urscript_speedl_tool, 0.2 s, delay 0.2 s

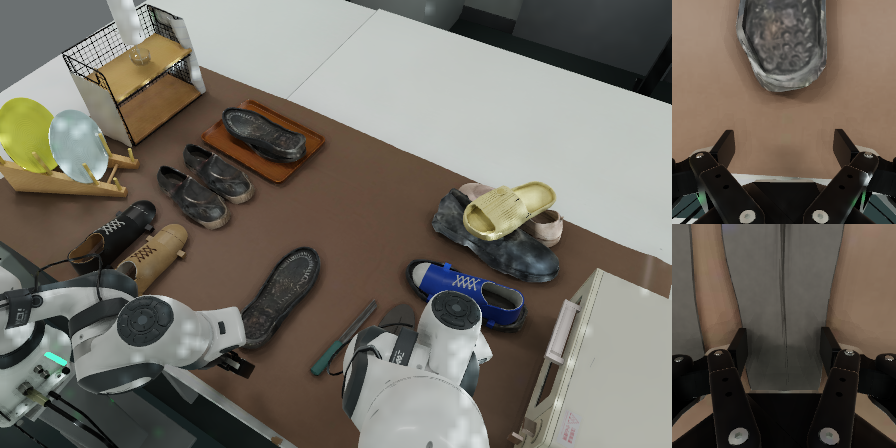R 174 950 301, 0 100 0, 89 0 -45, 58. L -211 919 357, 12 97 22, 88 0 -48, 87. Camera 965, 0 80 60, 100 -1 0

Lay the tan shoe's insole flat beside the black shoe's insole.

speedl(in_tool([0.006, 0.005, 0.004, 0.00, 0.01, 0.01]), a=5) # right
rq_move(186) # right
speedl(in_tool([0.009, 0.000, 0.012, 0.00, 0.00, 0.00]), a=5) # left
rq_move(0) # left
